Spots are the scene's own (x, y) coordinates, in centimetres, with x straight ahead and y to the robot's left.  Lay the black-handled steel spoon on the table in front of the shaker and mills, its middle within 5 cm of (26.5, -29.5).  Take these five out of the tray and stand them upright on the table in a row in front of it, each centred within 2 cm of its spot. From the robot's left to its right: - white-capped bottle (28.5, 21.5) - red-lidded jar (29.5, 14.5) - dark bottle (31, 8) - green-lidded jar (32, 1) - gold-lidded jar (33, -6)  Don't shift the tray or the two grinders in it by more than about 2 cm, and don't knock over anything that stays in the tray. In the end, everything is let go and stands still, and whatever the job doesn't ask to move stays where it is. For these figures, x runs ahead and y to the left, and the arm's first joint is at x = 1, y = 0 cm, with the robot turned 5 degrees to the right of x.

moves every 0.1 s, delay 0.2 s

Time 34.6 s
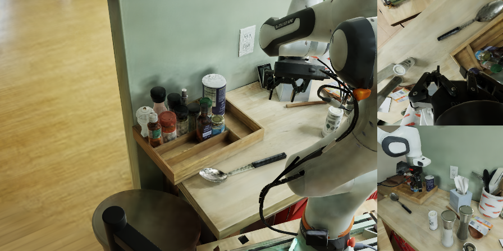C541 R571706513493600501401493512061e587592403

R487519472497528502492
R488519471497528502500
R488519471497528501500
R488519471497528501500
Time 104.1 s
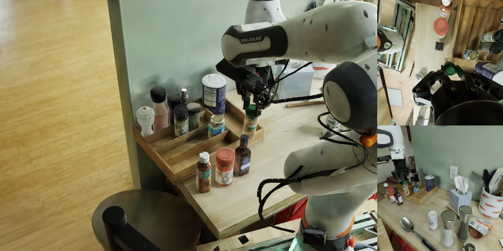C541 R547700491500600495437504577044e580596385

R518528485505500500490
R513528491505501500490
R509527496505501501490
R507526498505501501490
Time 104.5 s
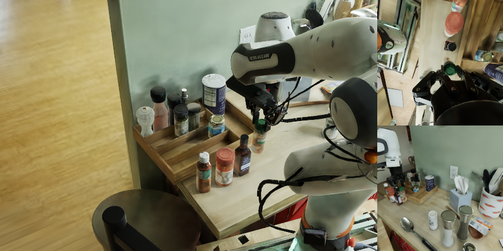C541 R553708484500600496437504577044e582599379

R506524499504500500490
R505522500503500500490
R503519501
R502518501
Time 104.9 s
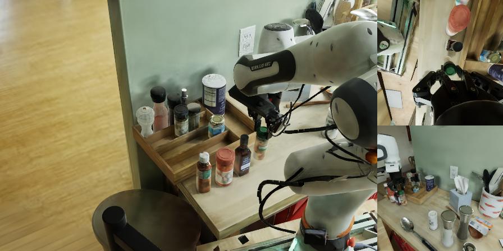C541 R555715483500600497437502577044e582598379

R502517502503501500490
R502516502503501500490
R502516501503500500490
R502514501503500499490
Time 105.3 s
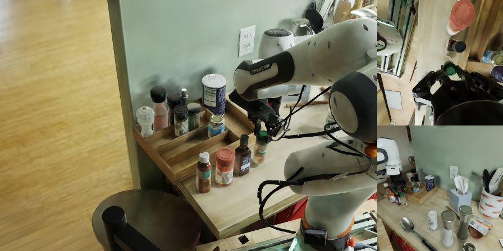C541 R555718483499600497437502578044e582597382

R502511501503500499490
R502509501503500499490
R502507501503500499490
R502506501503501499490
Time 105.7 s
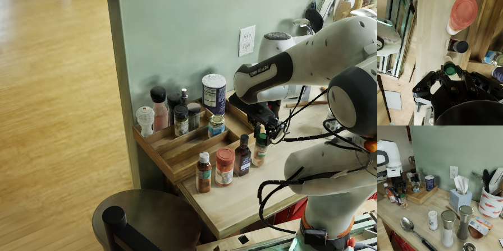C541 R555720483499600497437502577044e582597384

R503505501503501499490
R503505501503501499490
R503505500503501499490
R502503500
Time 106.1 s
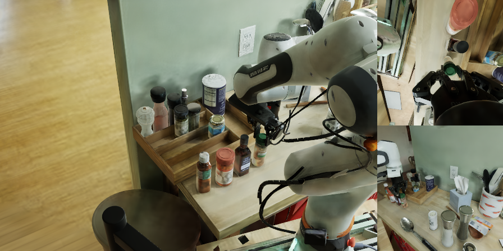C541 R555721483499600498436501577044e582597384

R502502500
R502502499
R502502498
R502502498
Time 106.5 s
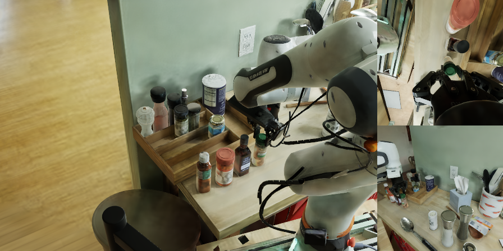C541 R555721483500600500437500577044e581597384

R502502498
R502502498
R502502498
R502502498
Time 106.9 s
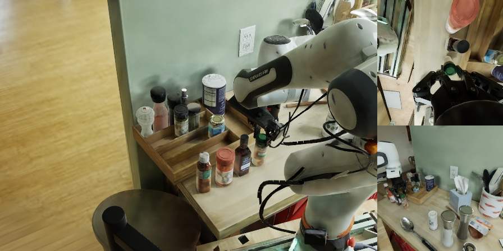C541 R555721483500600501437499578044e581597383

R502502498
R502502498
R502502498499500500525
R502501498499500500525
R502501498499500500525
R500498501500499500517
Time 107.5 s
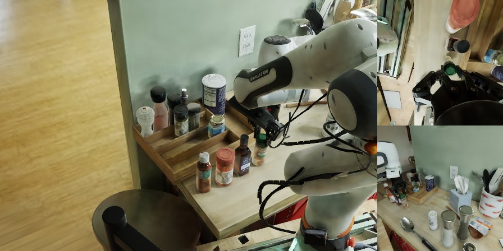C541 R555722483500600500437500578048e581597383

R497480506501499501508
R497465507
R491460511501501501500
R487460513500503500500
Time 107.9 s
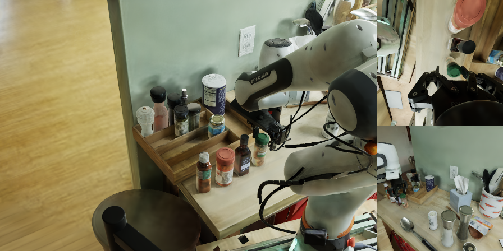C541 R556722482500600500437500578069e582597382

R479473520499507500500
R473486525498510500500
R468497529497511499500
R463503533496512500500
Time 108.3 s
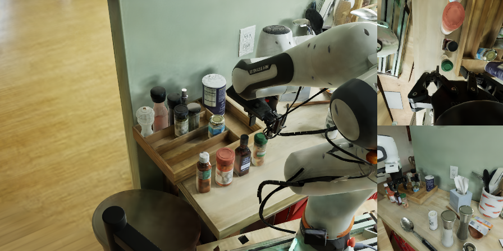C541 R552714486499600503441497580069e581598380

R460506537497512500500
R459508540497513501500
R459509541497513501500
R460509541498512501500
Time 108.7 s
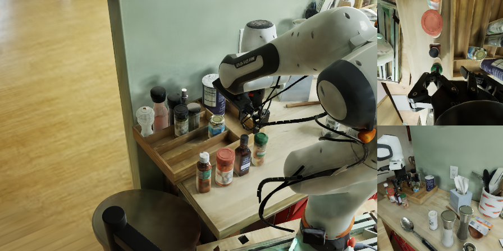C541 R543715493500600502451498587069e577595390

R463508540498511500500
R467507537499510500500
R471505533499508500500
R479503526499506500500
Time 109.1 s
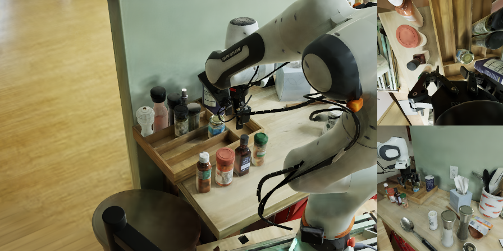C541 R532718502499600501463499593069e574593406

R483501522499505499500
R485500521500504499500
R486500519500503499500
R487500518500503499500
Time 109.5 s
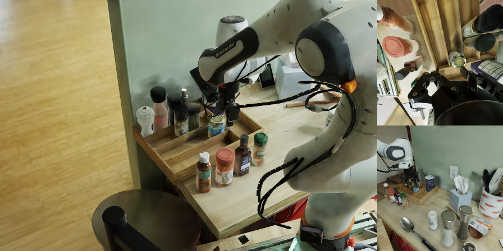C541 R527719507499600500469500595069e573593415

R488500517
R489499517500503499500
R489499517
R490499516501502499500
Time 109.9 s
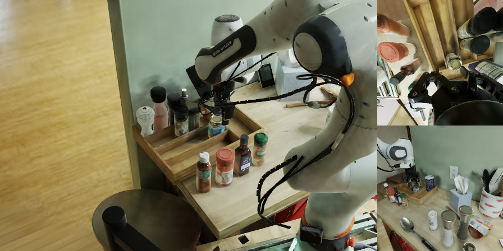C541 R524720509499600499472500596069e572593419

R492499514
R495498512
R496498511
R497497510
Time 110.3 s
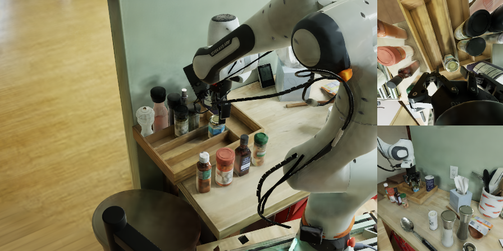C541 R522721510499600499474500596069e572594422

R497497510
R497497510
R498498508
R498499505
